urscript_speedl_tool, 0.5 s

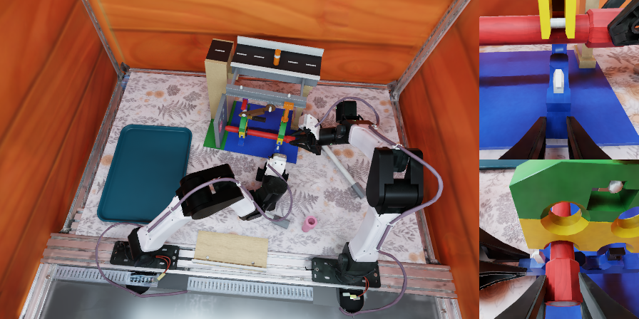R 194 834 521, -85 49 20, 20 -6 98, 25. L 139 893 481, 22 15 96, 97 2 -23, 18. Camera 940, 1 88 47, 100 -2 0

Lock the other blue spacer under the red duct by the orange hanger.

speedl(in_tool([0.000, 0.001, 0.000, 0.00, 0.00, 0.00]), a=5) # right
rq_move(255) # right
speedl(in_tool([-0.001, 0.000, 0.000, 0.00, 0.00, 0.00]), a=5) # left
rq_move(255) # left
